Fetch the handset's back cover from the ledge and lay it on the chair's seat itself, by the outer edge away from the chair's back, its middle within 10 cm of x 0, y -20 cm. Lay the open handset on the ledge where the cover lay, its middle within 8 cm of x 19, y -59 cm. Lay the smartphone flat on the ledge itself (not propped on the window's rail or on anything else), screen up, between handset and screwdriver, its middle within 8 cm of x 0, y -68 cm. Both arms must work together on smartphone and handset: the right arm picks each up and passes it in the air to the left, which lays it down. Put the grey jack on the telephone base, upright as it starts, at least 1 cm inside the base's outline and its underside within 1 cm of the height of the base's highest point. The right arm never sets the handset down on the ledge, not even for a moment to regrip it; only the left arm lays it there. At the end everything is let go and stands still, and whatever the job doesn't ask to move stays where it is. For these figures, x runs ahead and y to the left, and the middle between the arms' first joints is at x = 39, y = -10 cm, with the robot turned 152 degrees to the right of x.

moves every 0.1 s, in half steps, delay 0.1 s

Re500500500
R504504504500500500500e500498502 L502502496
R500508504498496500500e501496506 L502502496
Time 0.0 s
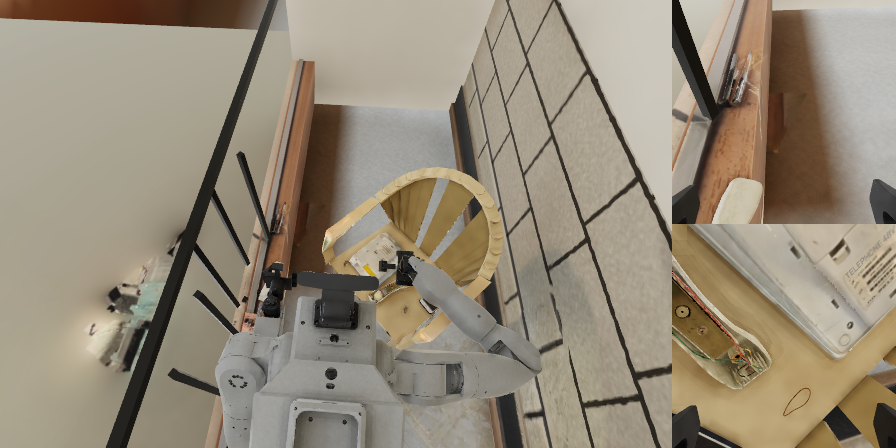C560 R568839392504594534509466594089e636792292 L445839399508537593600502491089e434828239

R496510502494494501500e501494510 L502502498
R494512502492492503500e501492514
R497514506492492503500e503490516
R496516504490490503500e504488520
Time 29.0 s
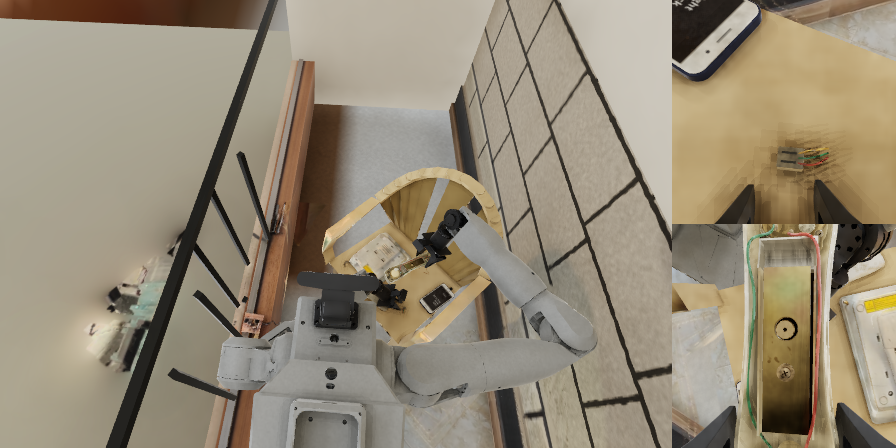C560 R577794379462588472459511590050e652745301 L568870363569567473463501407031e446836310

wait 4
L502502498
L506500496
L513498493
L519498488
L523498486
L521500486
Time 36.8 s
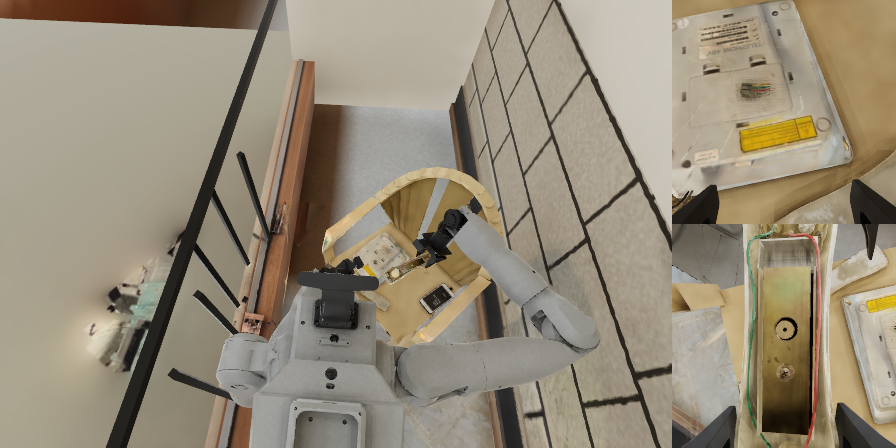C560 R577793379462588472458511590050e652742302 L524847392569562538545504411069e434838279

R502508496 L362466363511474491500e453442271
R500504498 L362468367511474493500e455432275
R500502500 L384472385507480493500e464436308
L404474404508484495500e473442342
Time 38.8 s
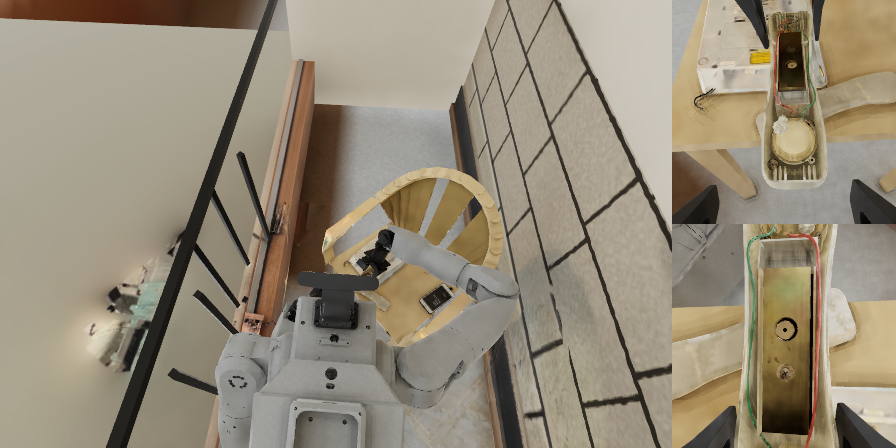C560 R533850391468588464441512580050e625772339 L501841370565555552559506419069e430828240

R500500502
hold
hold
hold
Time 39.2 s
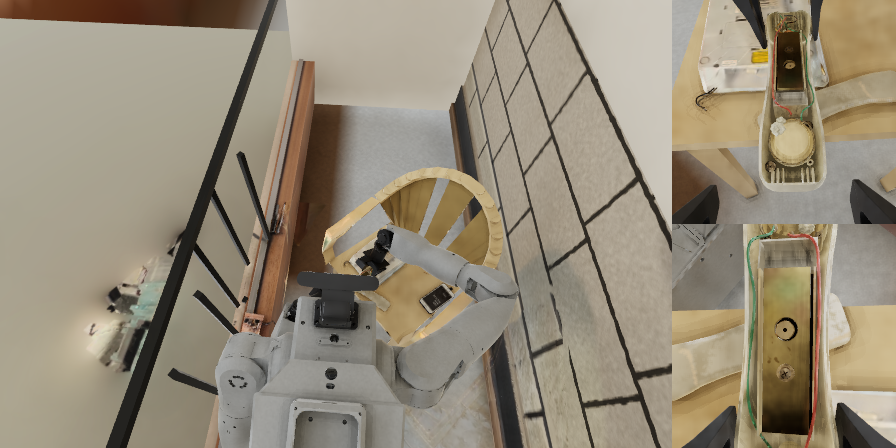C560 R533850391468588464441511580050e625772339 L500841370565555552559507419069e430828240

hold
L506502505
L513504509
L530508520
Re500500500 L526506518e508512523
L536504523
Re500500500 L519506514e498510522
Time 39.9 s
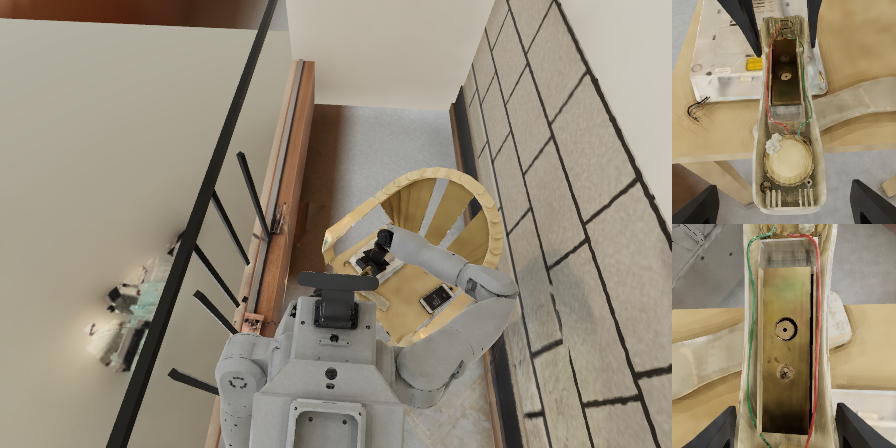C560 R533850391468588464441511580050e625772339 L505842373566555552558507419069e432830243

Re500500500 L509504509e480506520
L528508518
Re500500500 L523510514e494510529
L539512529500498500500
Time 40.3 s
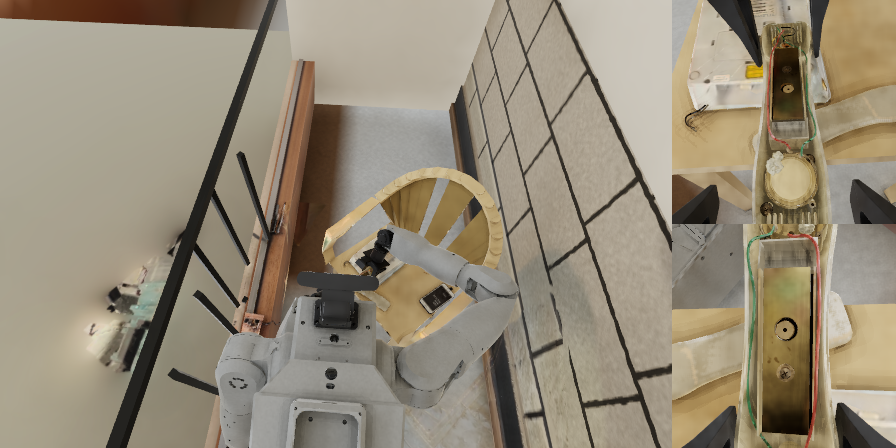C560 R533850391468588464441511580050e625772339 L508844375565555552558508419069e431832248

Re500500500 L526508518e501510530
L532510521
Re500500500 L521508512e498508526
L524514522
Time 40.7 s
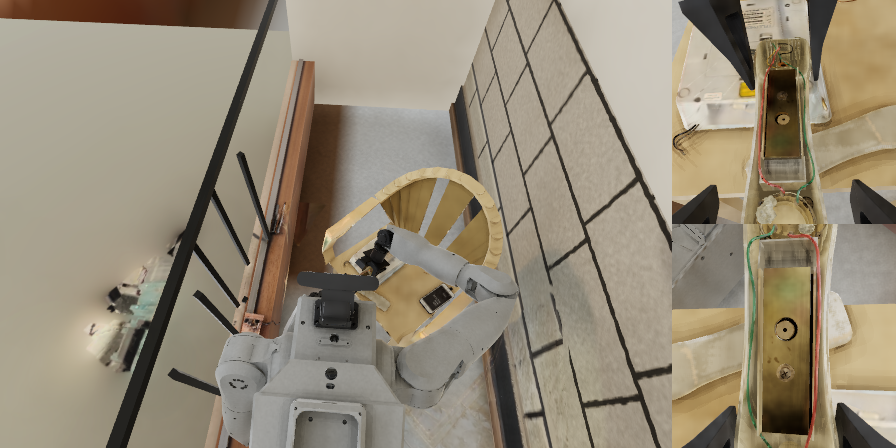C560 R533850391468588464441511580050e625772339 L515845379565555553559507419069e433834253

L528520520
L528524522
L523520516
L519516512e528502504
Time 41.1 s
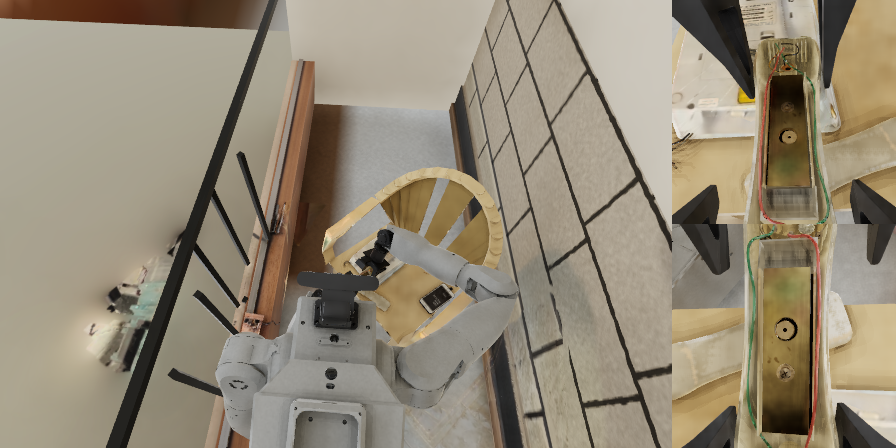C560 R533850391468588464441511580050e625772339 L518849383564556552559507420069e435835257

L513510507500498500466e526500500
L510506503498498500466
L506502499498500500479
L502502500500500500490
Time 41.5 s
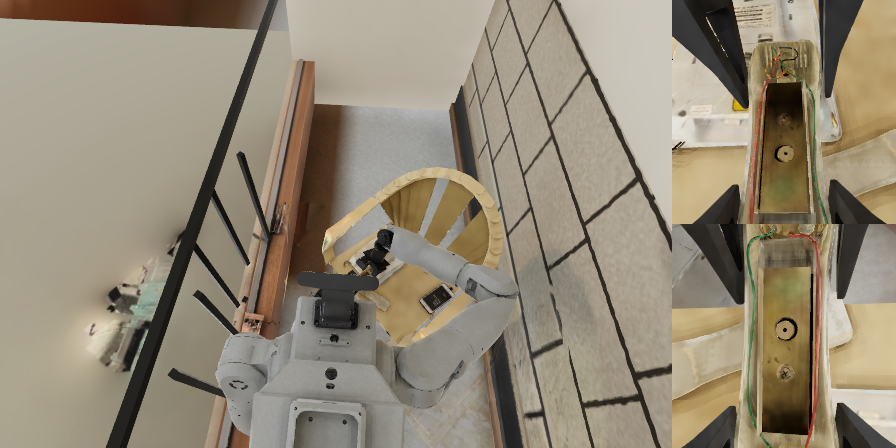C560 R533850391469588464441512580050e625772339 L521850384564555553560507420046e439835258

L500502502500500500490
L500502500500500500490
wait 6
R500500500500500500519
R500500500500500500519
R500500500500500500515
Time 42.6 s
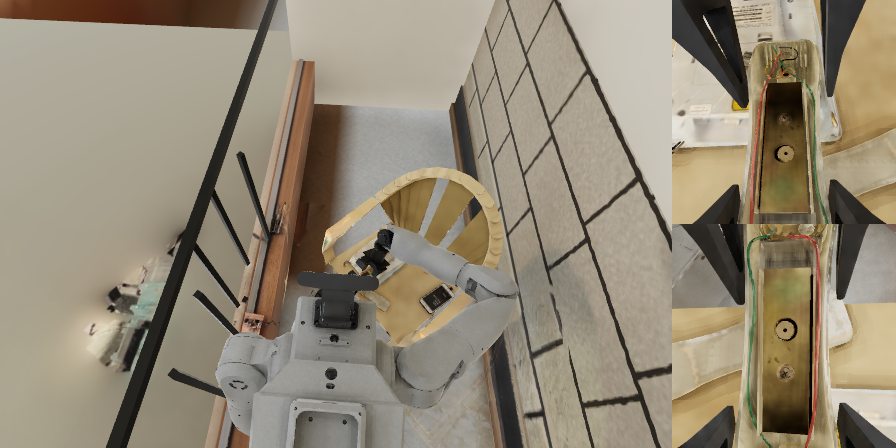C560 R533850391469588464441512580059e625772339 L521851384564556553560507420046e439835258

L500496502
L500494502
L500494502
L502494502
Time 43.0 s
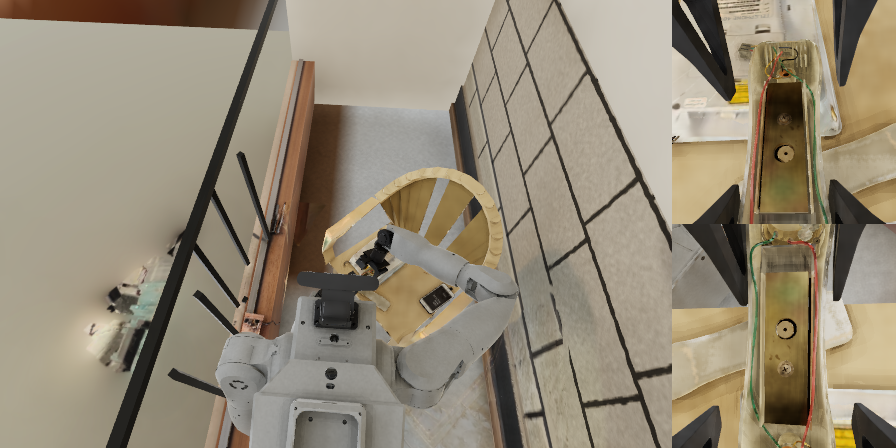C560 R533850391468588464441512580067e625772339 L521853384564557552559507420046e439835258

L502496500
R500500500
R502490504
R504480506
R511462511e509496491 L496494498
R513468509e509498489 L496496498e486500503
